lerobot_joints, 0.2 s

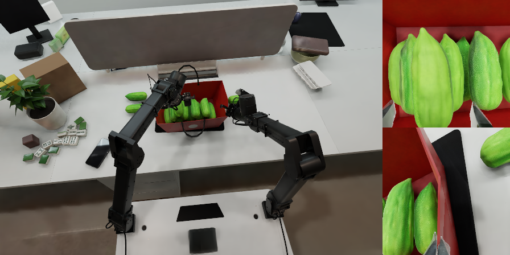R joints 12 99 60 -2 -8 37, 457 -186 110, 71 28 -65, -15 -84 -53, 3. L joints -31 127 126 -62 -10 -28, 476 56 168, 45 -9 -89, -2 -100 9, 64. Camera -99 29 918, 50 -3 -86, -9 -100 -2
{"right_j1.pos": 11.9, "right_j2.pos": 98.9, "right_j3.pos": 60.1, "right_j4.pos": -1.7, "right_j5.pos": -7.9, "right_j6.pos": 36.8, "right_grip.pos": 3, "left_j1.pos": -31.0, "left_j2.pos": 126.9, "left_j3.pos": 126.4, "left_j4.pos": -62.3, "left_j5.pos": -10.0, "left_j6.pos": -27.9, "left_grip.pos": 73}

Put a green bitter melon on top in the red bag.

{"right_j1.pos": 11.9, "right_j2.pos": 98.9, "right_j3.pos": 60.1, "right_j4.pos": -1.7, "right_j5.pos": -7.9, "right_j6.pos": 36.8, "right_grip.pos": 0, "left_j1.pos": -30.8, "left_j2.pos": 127.3, "left_j3.pos": 125.8, "left_j4.pos": -61.5, "left_j5.pos": -11.3, "left_j6.pos": -28.2, "left_grip.pos": 74}
